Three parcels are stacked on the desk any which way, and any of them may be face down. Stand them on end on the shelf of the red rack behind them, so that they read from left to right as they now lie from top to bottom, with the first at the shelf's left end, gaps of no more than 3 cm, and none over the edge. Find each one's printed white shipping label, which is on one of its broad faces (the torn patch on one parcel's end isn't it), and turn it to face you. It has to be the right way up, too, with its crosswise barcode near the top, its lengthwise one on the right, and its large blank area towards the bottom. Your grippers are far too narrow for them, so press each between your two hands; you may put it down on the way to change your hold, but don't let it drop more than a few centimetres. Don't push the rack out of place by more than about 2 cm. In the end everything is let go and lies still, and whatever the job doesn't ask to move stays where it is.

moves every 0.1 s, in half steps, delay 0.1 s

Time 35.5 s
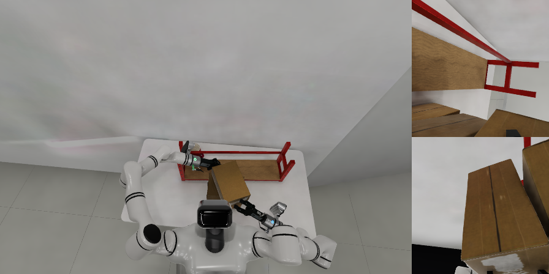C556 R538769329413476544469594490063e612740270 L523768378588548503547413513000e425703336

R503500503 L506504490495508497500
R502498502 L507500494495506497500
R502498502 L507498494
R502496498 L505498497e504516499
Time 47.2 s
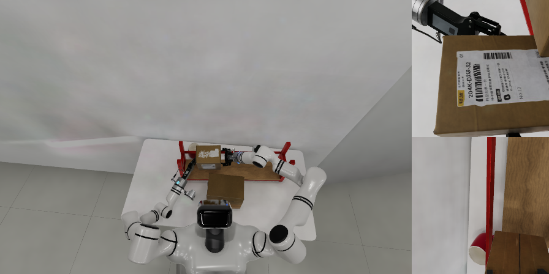C556 R521773395455578542500548412063e601701329 L487774397549485586499598518000e421750298

R457538511482502502500 L508536508485496497500
R457534511484502503500 L508534508487496499500
R459532509484500503500 L510534506487496499500
R461528509486500503500 L511530506489496498500
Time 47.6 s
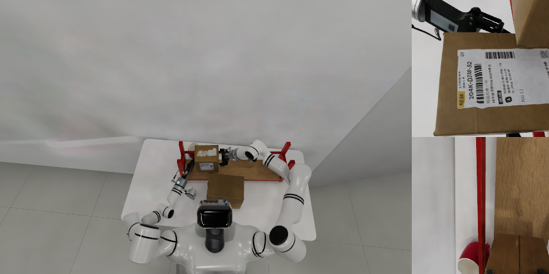C556 R519783399458585533499536407063e590705334 L485783400543495590500600506000e422751297

R459524509488500503500 L511528506489496498500
R462520506491500504500 L513524503492498500500
R464518504491500506500 L515520501494500499500
R466514503495500505500 L518516500
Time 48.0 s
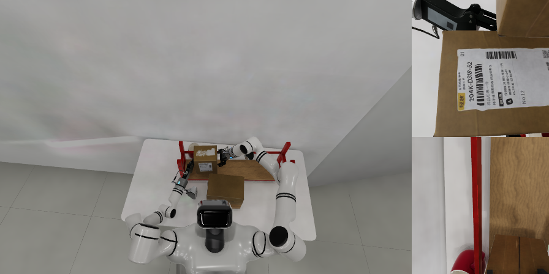C556 R517790401461588527500529404063e581708337 L483790402538502592500600498000e425752296

R467512501497500505500 L520512500500502500500
R473512500499498506500 L524510497
R475514497499498506500 L525510494
R475512497499500506500 L527510494502506500500
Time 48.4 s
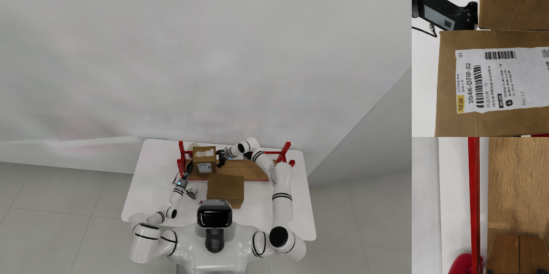C556 R516794402461589525500527404063e577711338 L482795403536504593500600496000e428753297

R477512497499500506500 L527508494502506500500
R494508499499500506500 L511502493504506499500
R507504496499500506500 L494502493502506502500
R512502497 L487504495
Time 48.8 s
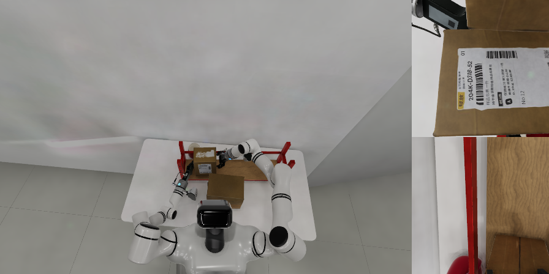C556 R516797401460588524500526404063e576713337 L482797402537503593501600497000e430754299

R518502500 L479504498
R510508500 L484502481e483494496
R506518501 L492498463e475496481
R500526500 L491498449
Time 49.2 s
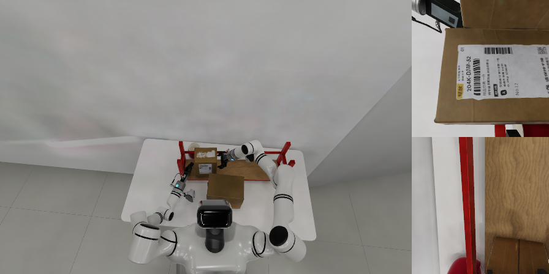C556 R518798401458588524499527404063e579714336 L480798399539503592500600497000e427753298

R500530498 L487498441
R500526498 L489500433
R500520500 L488498429
R492512500 L491500449
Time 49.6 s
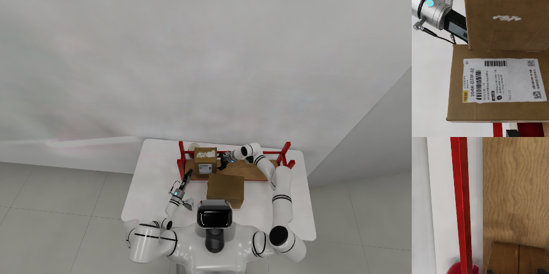C556 R518802401458588524499527404063e577716336 L479797387539503592500600497000e422753290

R484506500 L492500473
R471502500 L497498488
R466502502 L499500494
R457500499
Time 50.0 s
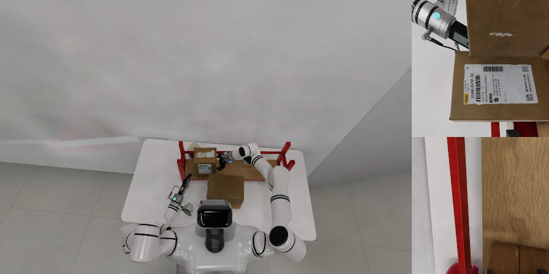C556 R515804401459588524499526404063e574717336 L477797382538503592500600497000e420753285

R456500497
R461500498
R465500500
R471500498
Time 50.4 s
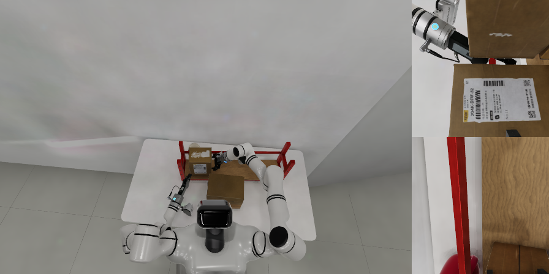C556 R509804401459588524499526404063e569717337 L477797381538503592500600497000e420753285

R479500498
R484500500
R482500500
R479500497
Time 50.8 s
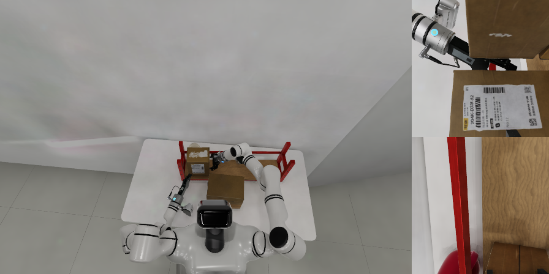C556 R506804402459588525499526404063e565717337 L477797381539503592500600497000e420753285

R477500497
R479500498
R485500497
R491500498
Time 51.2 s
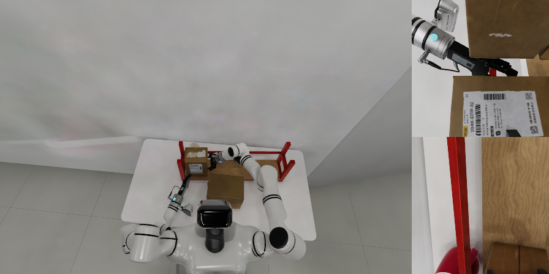C556 R503804402459588525499527404063e563717337 L477797381539503592500600497000e420753285

R493500497
R493500497
R493500497
R496500499
hold
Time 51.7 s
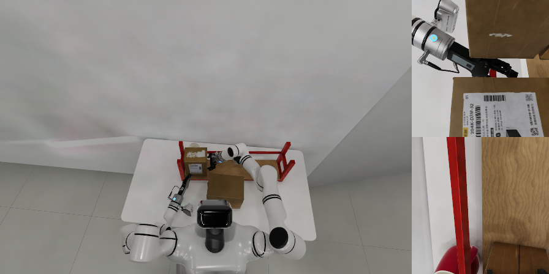C556 R502804401459588525499527404063e563717337 L477797381539503592500600497000e420753285

hold
hold
hold
R506492501509496502500 L502500500494504501500
R515484501517492502500 L503502497489510505500
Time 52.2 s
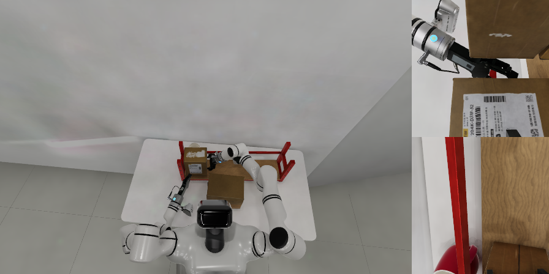C556 R502803401458587525499527404063e565717337 L478797381539504592500600496000e419752285

R533478503527490502500 L501502496483512506500
R542474505533490501500 L501502496479512509500
R548472502535488500500 L501500496477514509500
R548470504537486500500 L501502494475514508500
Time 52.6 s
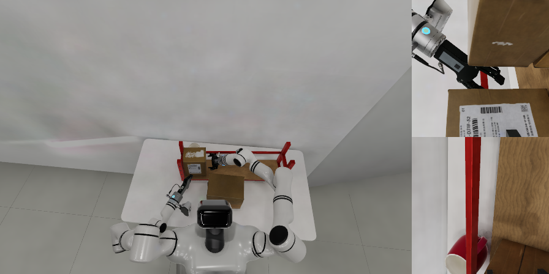C556 R505798401453580538505545411063e581718334 L480797380547517587494598484000e410746285

R550472503536486498500 L503500495477514507500
R548472502536486496500 L505498495477514507500
R547472500536486494500 L503500493477514507500
R547474498536488494500 L505498493477514505500
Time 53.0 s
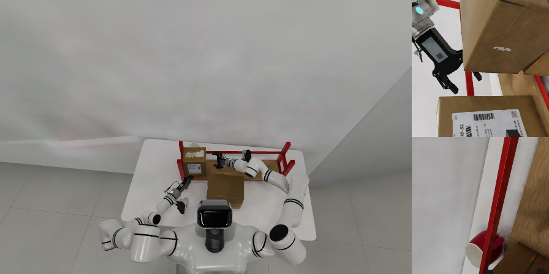C556 R512791401448568552514567427063e596719327 L481798378554534577486594468000e402738287

R547474498536488494500 L507500492477512505500
R546476494533488493500 L507498494476512503500
R547478492533488491500 L510500490476510501500
R547478490535488490500 L507496494480510504500
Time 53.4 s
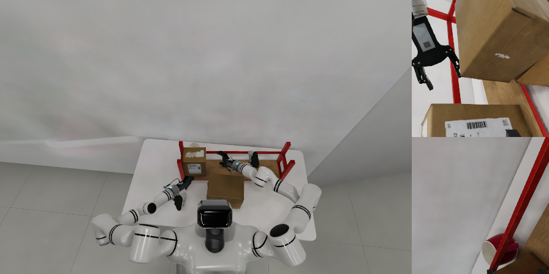C556 R520784401445555563524583449063e606725317 L482799375560548564480586454000e398730292

R546482488532488489500 L505488503480510504500
R546484486532488487500 L506492499480510502500
R546484484532486487500 L509494494482510500500
R545486480531486485500 L507496496482508500500
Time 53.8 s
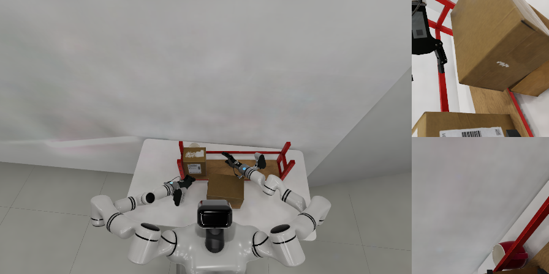C556 R527779398441542569535590474063e613729305 L484798373563558551474578443000e397718306

R547488479531486483500 L509498494482508500500e506480525
R546492475529486483500 L511496495484508500500
R548496475529486481500 L511496495481506498500
R547498473529484481500 L511496495483506496500
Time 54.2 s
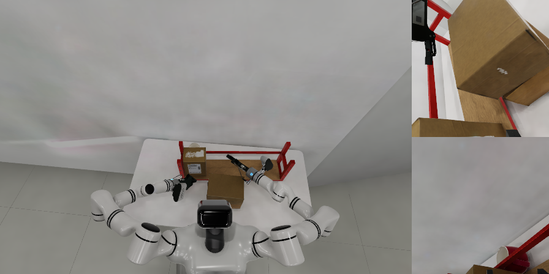C556 R534775394437532571546589500063e617729295 L486798371566565539470569434000e398715309

R547500471526484480500 L509494496485504495500e507510505
R546502469526484478500 L512498491485504495500
R546504467526482478500 L512500489487506495500
R546508465524482478500 L512496491486504493500
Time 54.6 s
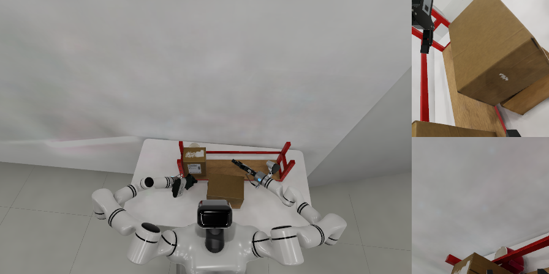C556 R542773388432526568556579525063e620728288 L487798369569567529470562428000e399716311

R545512463521480477500 L512496491486504491500
R541512462521480477500 L513496493488504490500
R541514464521480477500 L513496493490502490500
R539518463520478477500 L514496491489502488500
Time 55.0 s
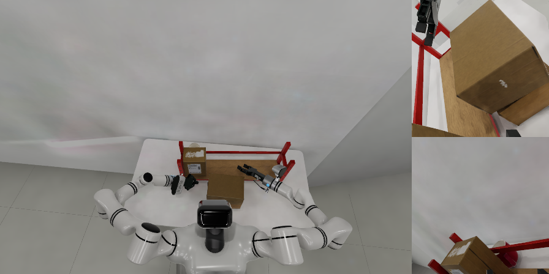C556 R549774380426526562561564547063e622725285 L489798368573565521471557424000e401719312

R539520463519476475500 L512496491489502488500
R537520463519476475500 L512498491491502488500
R533520464517476476500 L512496491493502487500
R531522464515474476500 L510496492493500485500
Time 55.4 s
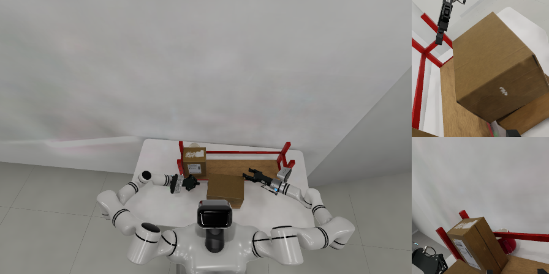C556 R555777373420529552560545566063e623723285 L491797366578560515473555421000e403723312

R527524465516472478500 L511496493495500485500
R523528464514472479500 L512498491495500485500
R517532466511472477500 L512496491494500483500
R513532466511470477500 L513496493496500482500
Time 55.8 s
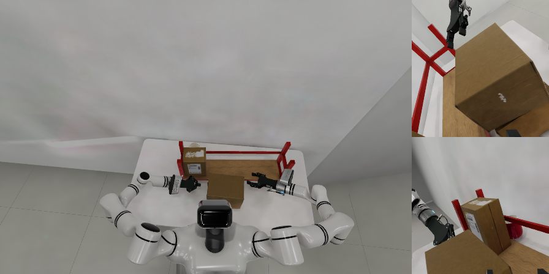C556 R559781366416536540550528582063e623721289 L492797364584553512478555419000e405728310

R511534467510468479500 L513496493498500482500
R507536468508468480500 L514494491498500482500
R498536472506470482500 L513496493498500484500
R495530477505474485500 L513496495501500485500
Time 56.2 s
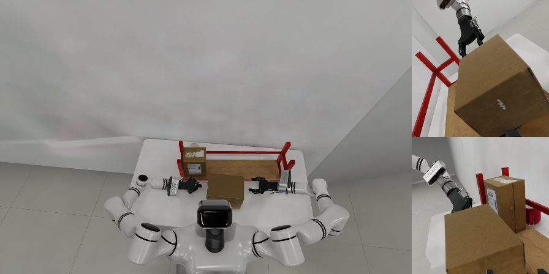C556 R560788359414546523533515593063e621721296 L494797362590543511483556419000e409734309

R494526481503480487500 L511496495499500488500
R495522487504484491500 L509496496500500490500
R495520489503486493500 L506494501500498492500
R495518489501490494500 L506494501500498492500
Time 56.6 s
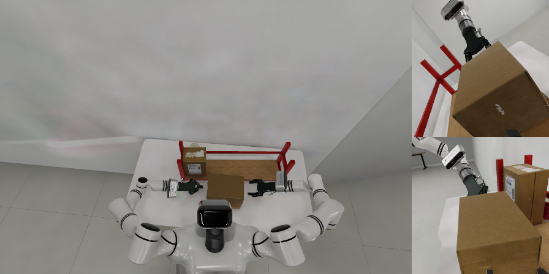C556 R559792356415551513521509597063e619721301 L496797361592536511487558420000e412737309

R497516488501490494500 L506496501501500494500
R497518488501490494500 L506496499501500494500
R498516490501490494500 L506494501501500494500
R500514490499492494500 L506496501
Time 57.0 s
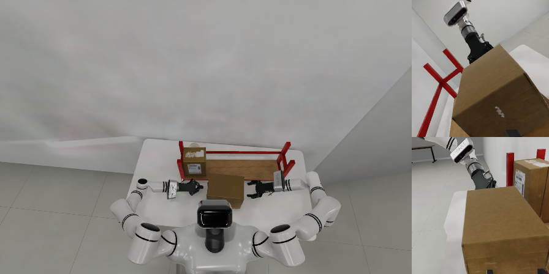C556 R557794354416554508514507599063e618721304 L496797360594533511489559420000e413739308

R503510495 L505496503
R503506497 L503494503
R505506497 L503494503
R505506495 L503494503
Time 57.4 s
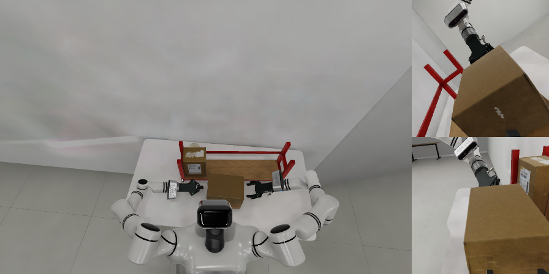C556 R556795354417555506512507599063e617721305 L497797360594532511490559420000e414739308

R505506495 L502496502
R503504497
R504504499
R504502499
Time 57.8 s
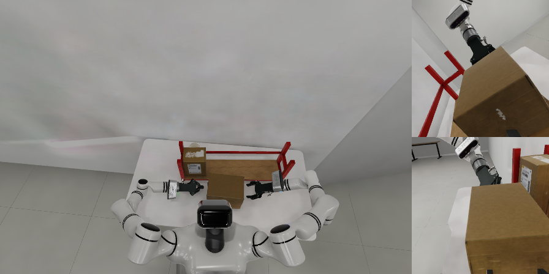C556 R557795353417555505511507599063e617721305 L497796360594532511490559420000e414739308

hold
hold
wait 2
R486500501 L512502499
R470502503 L526502496
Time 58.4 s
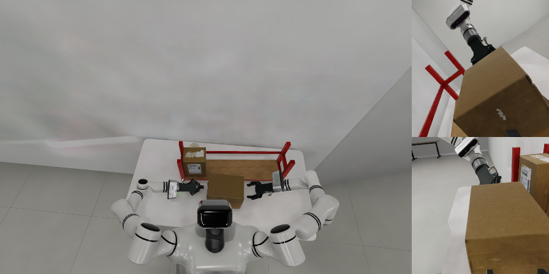C556 R557796354417556505512508599063e617721305 L498796360594532512490559420000e414740308

R470500503 L529502493
R478500501 L523504491
R482498502 L517504492
R482496502 L515502493
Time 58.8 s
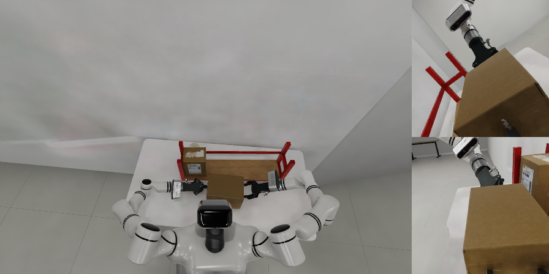C556 R552796354417556506512508599063e617721305 L502795361594531512491559420000e414740308

R478490501 L517498492
R474486502 L518494490
R475472499501498506500 L517482486
R475460499501496506500 L515470484
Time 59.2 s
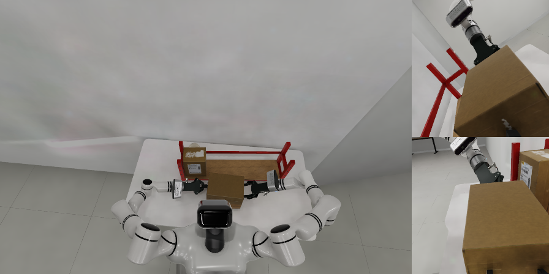C556 R552797354419559506513508599063e618720305 L503796362593533514491559420000e413740308

R477438497496498511500 L515446482492506493500
R475422497491500514500 L513432485488508492500
R475408497482502518500 L512418487480512494500
R476402495474504522500 L511412483470514494500
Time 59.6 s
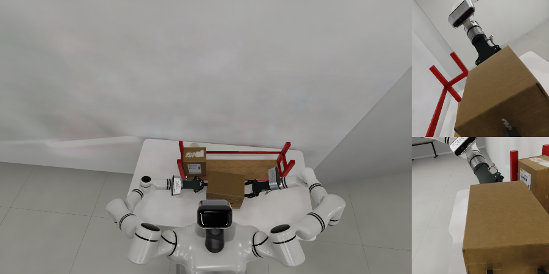C556 R552788353418557503515515598063e620715304 L502787361594533510491552415000e410735309

R476398495473504525500 L509404484468514495500
R476400495473506525500 L509404484468512495500
R477398497473508525500 L507406484468512495500
R479398497475508524500 L506406482470512494500
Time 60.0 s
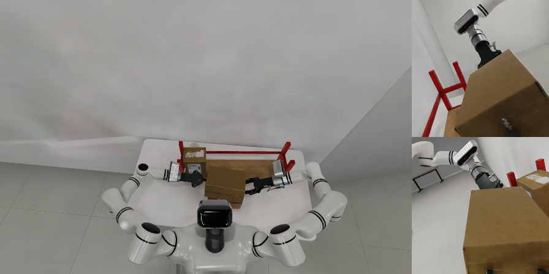C556 R550772350411546496517539590063e620711306 L502771361594533498487529405000e407724316

R480398500475508524500 L507404484468510495500
R480400500474508522500 L507406484468510493500
R482400502474510522500 L509406484468510493500
R484400500474510522500 L509406484466508493500
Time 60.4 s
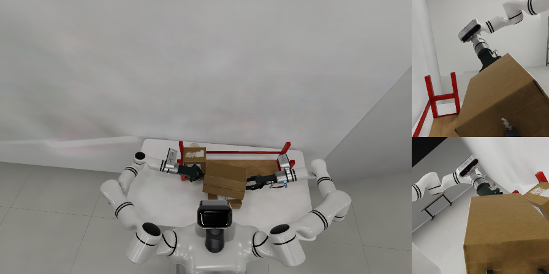C556 R549755349406533494517561577063e622706305 L500755360594530487485505401000e408715322

R484404500474510520500 L511404483468508493500
R485406499474510520500 L513404483468508493500
R488408501474510520500 L515406482468506493500e513488513
R490410502473510518500 L515408482468506493500e513496512
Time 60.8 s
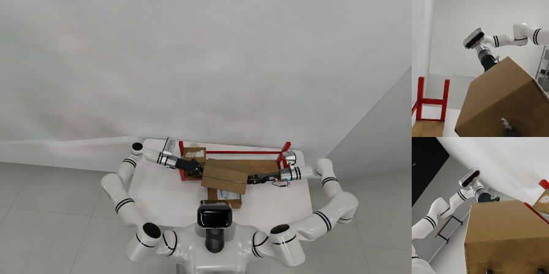C556 R548739347402522496515579560063e624701302 L500739359595525479484480403000e410708326

R491420504477508515500 L514422480472506494500
R493432504480506513500 L516434482476506495500
R491444504486504511500 L515440484482506494500
R491454504490504510500 L515450484486506493500
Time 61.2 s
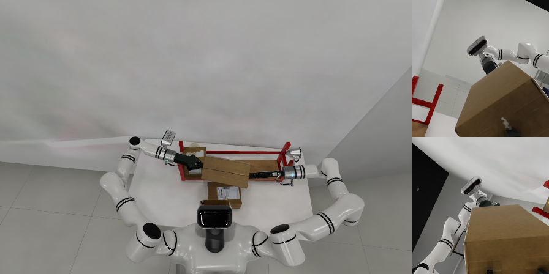C556 R548726347401514498512589543063e625696299 L500727359595520476485460409000e411706327

R491468504495502507500 L515466482492506493500e509512504
R491480506 L513476485499506494500e507516503
R491486504 L513486483501506494500
R489488505 L513486483501506494500
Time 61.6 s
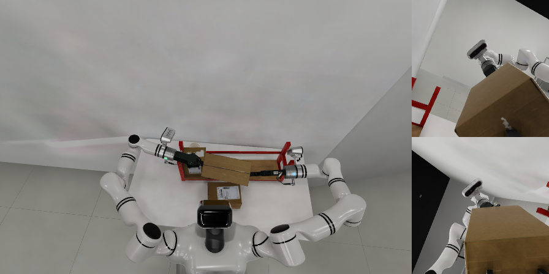C556 R548723347401512499510591539063e625695298 L501723359595518475485456411000e411706328

R489488505 L513486483501506494500
R491488504 L513486485501506496500
R491488504 L513486485501508496500
R491486504 L513486485501508496500
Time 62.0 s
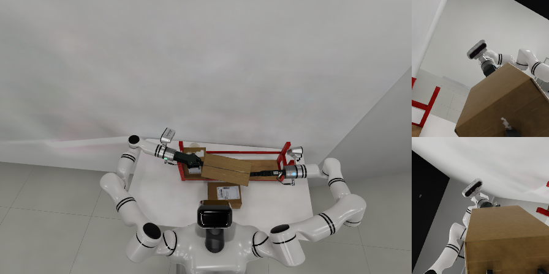C556 R548723347401512499511591539063e625695298 L501724359595518475485456411000e411707328

R491486504 L513484485501506494500
R491488504 L513486485499506494500
R489488507 L513486485499506494500
R489486507 L513484485501506496500
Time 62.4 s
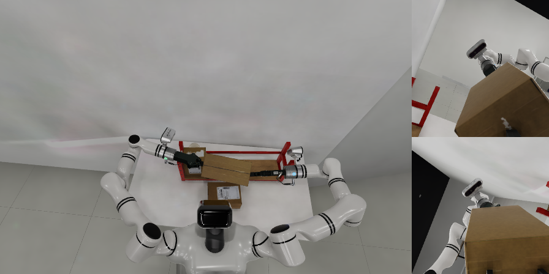C556 R548723347401512499511591539063e625695298 L501724359595518475485456411000e412707328

R489486505 L513484485501506496500
R489486505 L513484485501506496500
R489486507 L513484485501506494500
R491486506 L513484483501506494500
R492500500509502504500 L514498480508510498500
R492512493517502502500 L516510478516514500500
